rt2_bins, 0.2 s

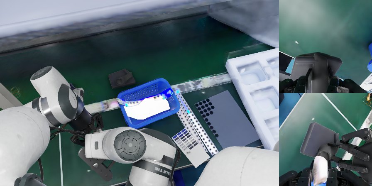R 297 184 204, 34 19 -92, 77 51 39, 27. L 337 220 150, -38 -24 -89, 53 -85 0, 37. Camera 37 141 1045, 44 -13 -89, -29 -96 0

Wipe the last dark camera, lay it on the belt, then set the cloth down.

0 124 135 128 128 128 128 254 127 127 128 128 128 128 255
